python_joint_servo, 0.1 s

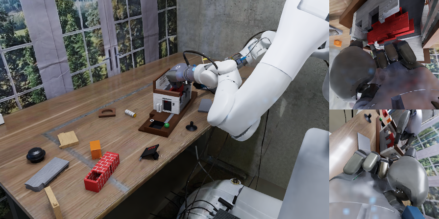R joints -74 -43 7 -119 77 -50 -1, 443 -143 119, 18 98 8, -16 -5 99, 68, tips -78 -121 231, -78 -203 231, -38 -144 129, -10 -143 128, 2 -156 117. L joints 37 32 63 -123 34 55 3, 503 -60 104, 22 -47 -85, 95 30 8, 8, tips -57 155 217, -58 171 219, -30 148 125, -9 148 127, 6 160 114. Camera -58 863 550, 51 -71 -48, -81 -58 0
right.servo_j([-1.289, -0.745, 0.122, -2.072, 1.350, -0.871, -0.023])
right.gripper.move(0.068)
right.move_thumb(-0.078, -0.121, 0.231)
right.move_index(-0.078, -0.203, 0.231)
right.move_middle(-0.038, -0.144, 0.129)
right.move_ring(-0.010, -0.143, 0.128)
right.move_little(0.002, -0.156, 0.117)
left.servo_j([0.651, 0.564, 1.107, -2.151, 0.600, 0.967, 0.057])
left.gripper.move(0.008)
left.move_thumb(-0.057, 0.155, 0.217)
left.move_index(-0.058, 0.171, 0.219)
left.move_middle(-0.030, 0.148, 0.125)
left.move_ring(-0.009, 0.148, 0.127)
left.move_little(0.006, 0.160, 0.114)

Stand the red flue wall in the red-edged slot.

right.gripper.move(0.070)
right.move_thumb(-0.078, -0.122, 0.231)
left.servo_j([0.646, 0.574, 1.103, -2.161, 0.597, 0.966, 0.038])
left.gripper.move(0.000)
left.move_thumb(-0.057, 0.155, 0.218)
